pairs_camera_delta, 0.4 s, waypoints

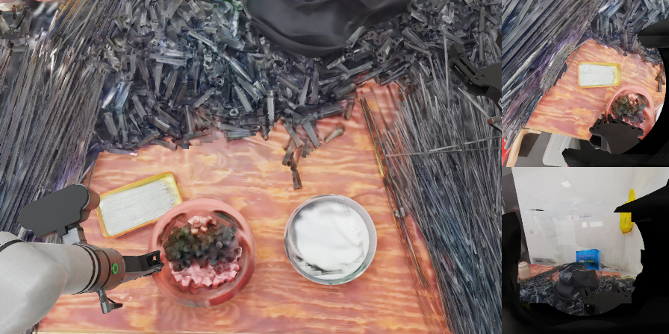R 316 -163 728, -25 -81 53, 97 -24 9, 62. L -157 159 834, 25 17 95, 91 -39 -16, 9. Camera 908, 0 -27 -96

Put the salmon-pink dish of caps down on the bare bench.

L: position x=+22 y=+14 z=+15 rotation rx=-0.1 ry=+1.9 rz=+6.0 grip=-9
